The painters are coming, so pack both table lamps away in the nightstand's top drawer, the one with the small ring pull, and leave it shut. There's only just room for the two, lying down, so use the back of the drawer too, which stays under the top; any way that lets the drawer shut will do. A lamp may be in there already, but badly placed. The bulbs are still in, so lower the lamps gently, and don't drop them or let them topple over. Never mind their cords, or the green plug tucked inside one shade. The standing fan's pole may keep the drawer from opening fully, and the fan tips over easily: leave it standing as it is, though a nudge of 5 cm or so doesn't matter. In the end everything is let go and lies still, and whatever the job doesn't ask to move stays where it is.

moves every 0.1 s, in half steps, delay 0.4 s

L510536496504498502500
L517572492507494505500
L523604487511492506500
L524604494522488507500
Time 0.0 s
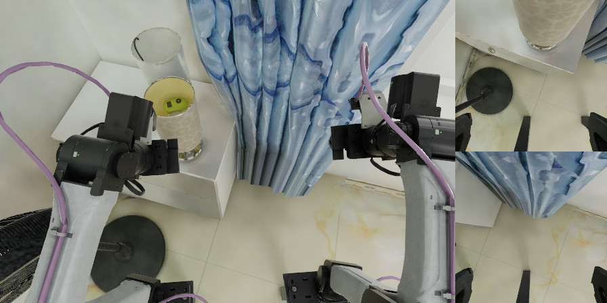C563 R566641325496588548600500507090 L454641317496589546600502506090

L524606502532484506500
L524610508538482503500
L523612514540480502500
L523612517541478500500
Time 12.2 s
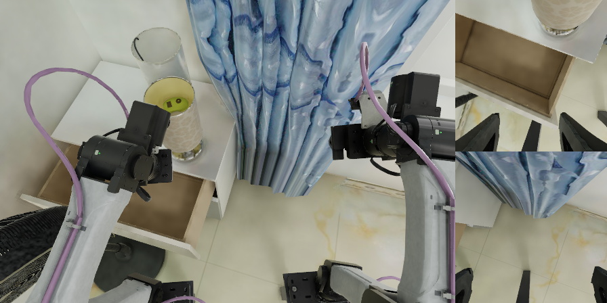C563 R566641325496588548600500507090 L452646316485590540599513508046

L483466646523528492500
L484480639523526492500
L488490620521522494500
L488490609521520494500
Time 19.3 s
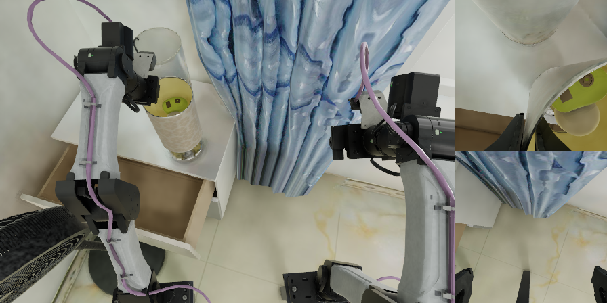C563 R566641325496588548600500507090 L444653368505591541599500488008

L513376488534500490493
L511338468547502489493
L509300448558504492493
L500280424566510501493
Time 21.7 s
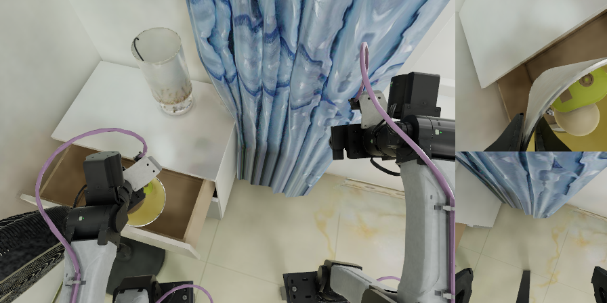C563 R566641325496588548600500507090 L431666316476573564554564446008

L481380547553498519493
L480386540549496518493
L480392537546496515493
L480394535546496515493
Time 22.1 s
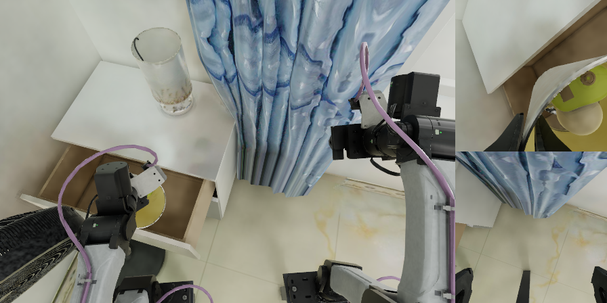C563 R566641325496588548600500507090 L430672318474569568545571446008

L482394536546496515493
L477414540547498522493
L476434544550500528493
L471460551550502533493
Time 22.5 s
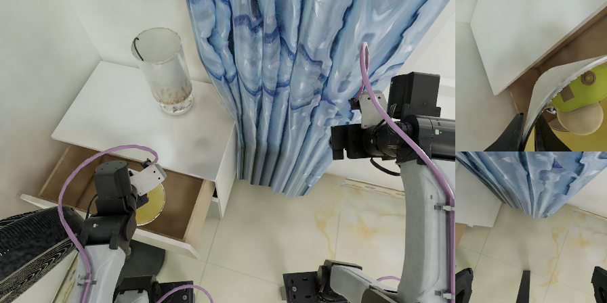C563 R566641325496588548600500507090 L430670319474567570544573447008

L468468557551504535493
L463468572552506536493
L461466585555506536493
L459462597557508535493
L460460607561512534493
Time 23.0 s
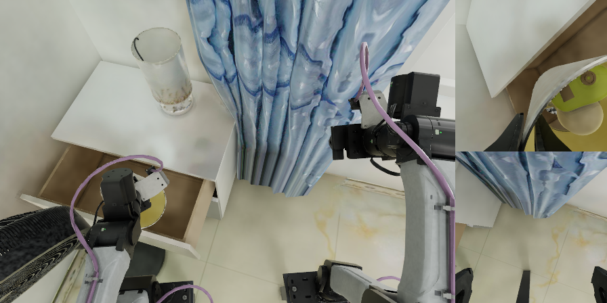C563 R566641325496588548600500507090 L430680318473566570538574445008

L463454616565514532493
L464456620568514533493
L468462619567512531493
L471472619565512530493
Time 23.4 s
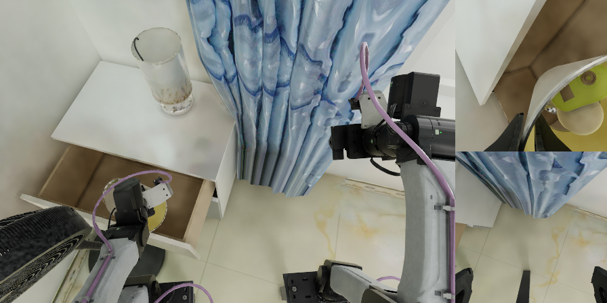C563 R566641325496588548600500507090 L427701321472567569528574440008

L479478607560508524493
L485478598554506518493
L486464591550504516493
L490458577542500510493
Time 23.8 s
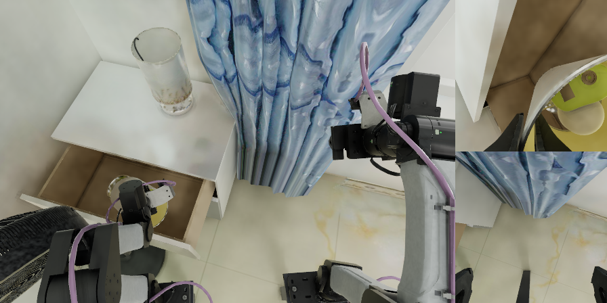C563 R566641325496588548600500507090 L426714327474565572522576439008

L493466558532500506493
L497478544527500503493
L500486535523500501493
L502492528518500499493
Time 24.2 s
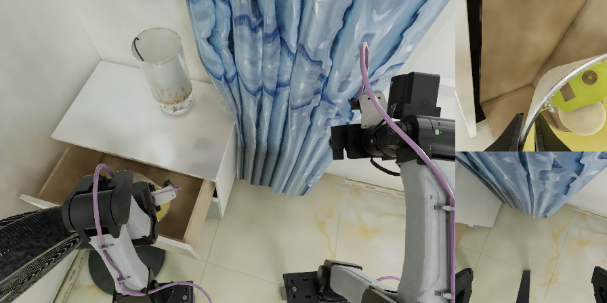C563 R566641325496588548600500507090 L425723334473558577517581444008

L503488524514502498493
L503486519513502496493
L504484516510502496493
L504484516510502496493
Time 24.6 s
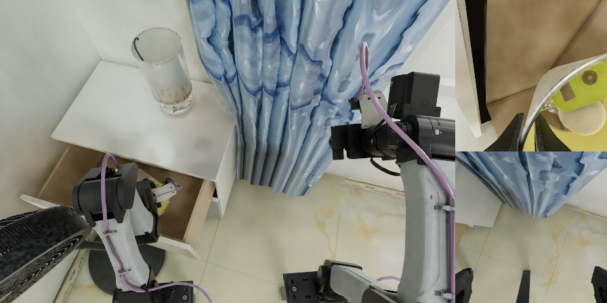C563 R566641325496588548600500507090 L424725337471554579515584448008

L505484514510502496493
L505484514510502496493
L505484514510502496493
L505484514510502496493
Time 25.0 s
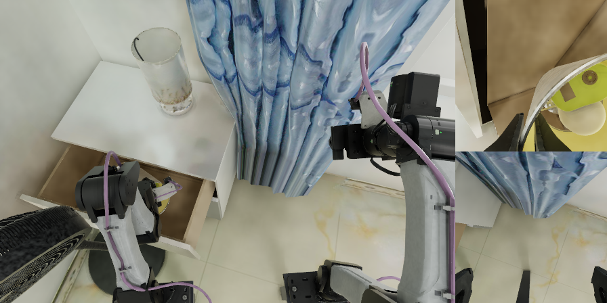C563 R566641325496588548600500507090 L424725338471553580515585449008

L504484516510502496493
L505484514510502496493
L505484514510502496493
L505484514510502496493
L505484514510502496493
L505484514510502496493
L505484514509502498493
L504486513507502499493
L505486512507504499493
L504488510506504500493
L502488509506504500493
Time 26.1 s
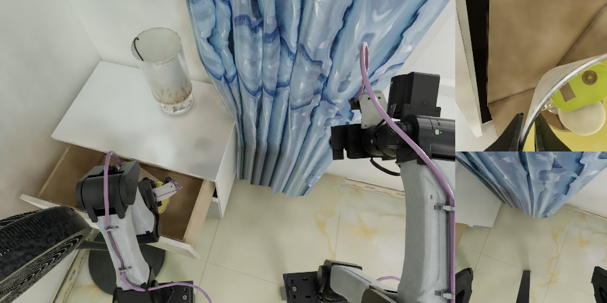C563 R566641325496588548600500507090 L424725338471552580516585450008

L502488509
L501488507
L501490507
L500490506
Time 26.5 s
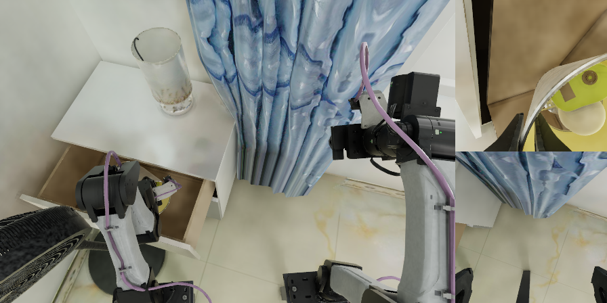C563 R566641325496588548600500507090 L424725338472552581517585451008

L500490506
L500490506
L503500494497496497540
L508512482491492490540
L505516473488484484540
L496518466487476482520
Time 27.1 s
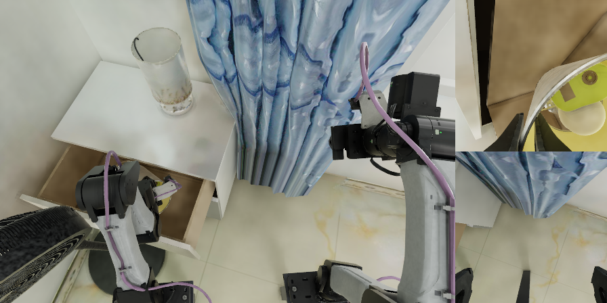C563 R566641325496588548600500507090 L425725339472552581518586451008

L485522463489466483512
L479530460491460481500
L478546461491454481500
L476562459491452481500
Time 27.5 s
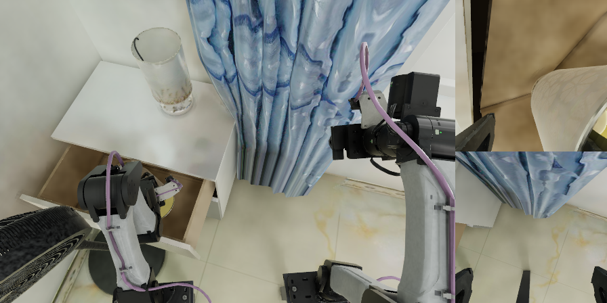C563 R566641325496588548600500507090 L427727337475556579526583450062

L486578467486456485500
L491576476485460492500
L493566487486466497500
L493560490486470497500
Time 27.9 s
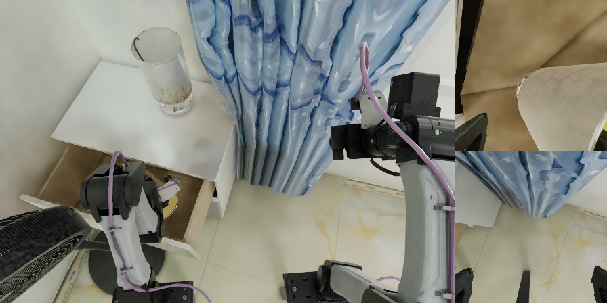C563 R566641325496588548600500507090 L428731335470560574543578455065

L491556490486472497500
L492552491487474498500
L496546487486478499500
L497542479486480499500
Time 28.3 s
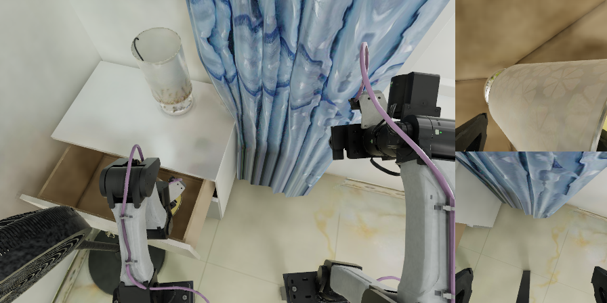C563 R566641325496588548600500507090 L431742336467565568555572458065

L502534460477480499500
L504530448472482499500
L504512434468482497500
L500490429466482496500
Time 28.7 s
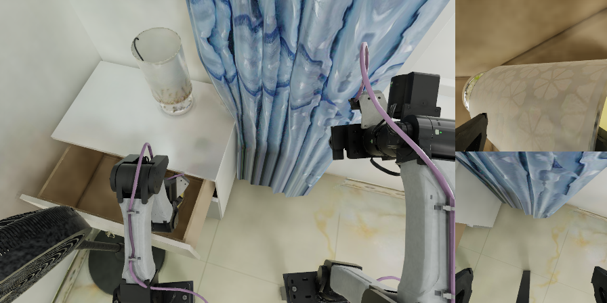C563 R566641325496588548600500507090 L433747338467568566562568461065

L497468423468486492500
L498466415468492489500
L494464408468496489500
L490460409468498492500
